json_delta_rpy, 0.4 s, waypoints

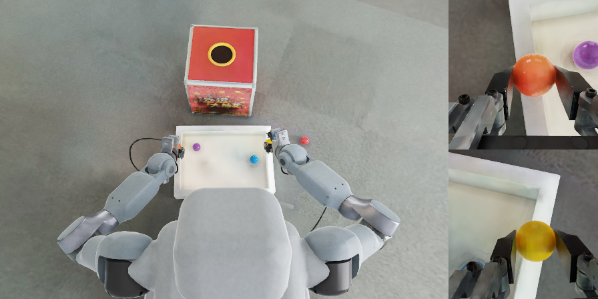R 508 -198 101, 51 14 -85, 27 -96 0, 37. L 488 209 101, 53 -6 -85, -13 -99 -1, 37. Camera 1 8 1490, 32 0 -95, -1 -100 0

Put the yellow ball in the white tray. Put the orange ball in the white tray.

{"right": {"position": {"x": 12.2, "y": 65.2, "z": -29.2}, "rotation": {"roll": 0.3, "pitch": -0.1, "yaw": 0.3}, "grip": 0.00}, "left": {"position": {"x": -41.8, "y": -69.0, "z": -29.3}, "rotation": {"roll": -0.7, "pitch": 0.1, "yaw": -0.5}, "grip": 0.00}}
